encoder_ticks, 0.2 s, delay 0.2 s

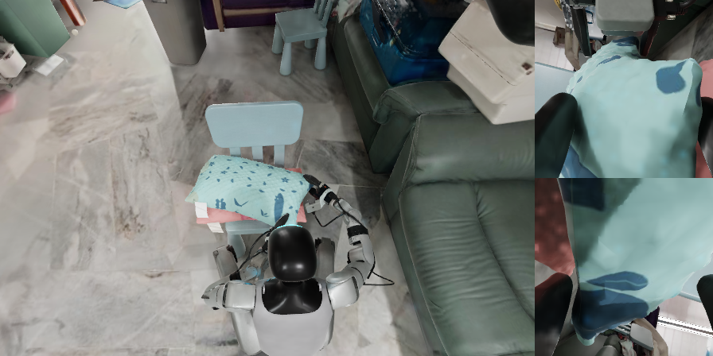R joints -56 -44 14 27 -50 -34 11, 430 -108 444, 76 62 -18, 7 21 98, 78. L joints -29 35 -52 -40 58 37 -11, 270 -19 441, 80 -59 -5, -17 -15 -97, 65. Camera -152 49 1418, 53 0 -85, -4 -100 -3
1410,1548,2204,2353,1478,1666,2175,78,1722,2441,1451,1588,2707,2473,1920,65

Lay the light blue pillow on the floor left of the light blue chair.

1403,1552,2216,2378,1473,1652,2172,78,1722,2437,1453,1584,2713,2483,1916,29
